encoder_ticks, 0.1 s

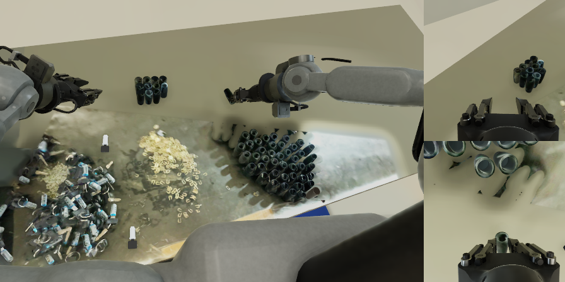R joints 47 51 -106 100 -36 13 -28, 562 -98 51, 42 26 -87, -20 96 18, 22. L joints -35 -8 81 -104 -72 27 14, 530 310 136, 60 -41 -69, -58 -81 -3, 44. Camera 2 202 869, 44 -23 -87, -11 -97 20
2582,2632,840,3189,1634,2199,1728,22,1651,1960,2969,866,1231,2358,2206,44

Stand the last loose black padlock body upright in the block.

2543,2632,902,3062,1878,2308,1758,0,1651,1960,2969,866,1231,2358,2206,44
